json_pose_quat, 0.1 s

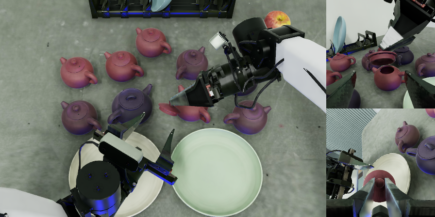R 352 -31 155, -21 91 -37, 69 -13 -71, 12. L 305 8 137, 87 -48 -10, -49 -86 -11, 61. Camera -15 -3 724, 52 0 -85, 1 -100 1
{"right": {"position": [0.352, -0.031, 0.155], "rotation": [0.546, -0.742, -0.367, -0.131], "gripper": 0.012}, "left": {"position": [0.305, 0.008, 0.137], "rotation": [0.130, 0.705, -0.226, 0.660], "gripper": 0.061}}

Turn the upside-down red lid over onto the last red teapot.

{"right": {"position": [0.364, -0.048, 0.143], "rotation": [0.492, -0.728, -0.455, -0.142], "gripper": 0.000}, "left": {"position": [0.323, -0.004, 0.124], "rotation": [0.144, 0.737, -0.280, 0.598], "gripper": 0.062}}
